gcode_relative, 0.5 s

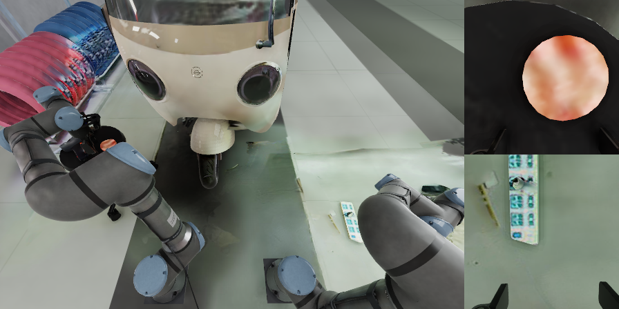R 179 -759 254, 0 0 -100, -10 -100 0, 88. L 515 627 423, 1 0 -100, -89 -46 -1, 88. Camera -76 -34 1124, 62 0 -79, -1 -100 -1

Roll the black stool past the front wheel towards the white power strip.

T1 G91 G1 X0.0 Y0.0 Z0.0 A0.0 B0.0 C0.0 S87.5
T2 G91 G1 X-79.7 Y-51.2 Z0.9 A0.1 B-0.1 C-1.3 S87.6
